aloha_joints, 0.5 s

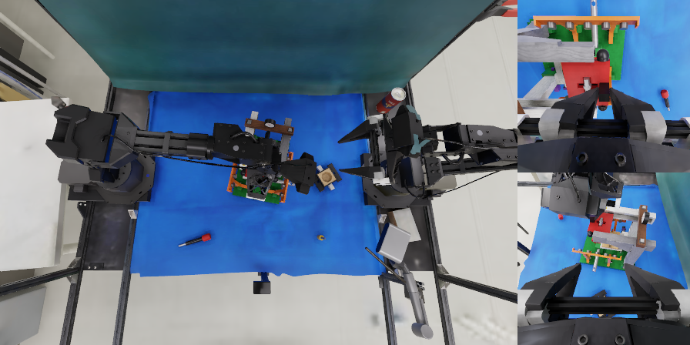R joints 0 -52 47 0 40 0, 4 -198 301, 1 81 -59, 100 0 2, 64. L joints -3 24 -22 -1 88 7, -28 -1 200, 0 1 -100, -98 18 0, 15. Camera -147 15 801, 21 -2 -98, 2 -100 2
[-0.056, 0.428, -0.388, -0.020, 1.528, 0.127, 0.23, 0.001, -0.908, 0.819, 0.002, 0.698, -0.005, 0.99]

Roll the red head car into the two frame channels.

[-0.052, 0.436, -0.400, -0.016, 1.531, 0.129, 0.00, 0.001, -0.908, 0.819, 0.002, 0.698, -0.005, 1.00]
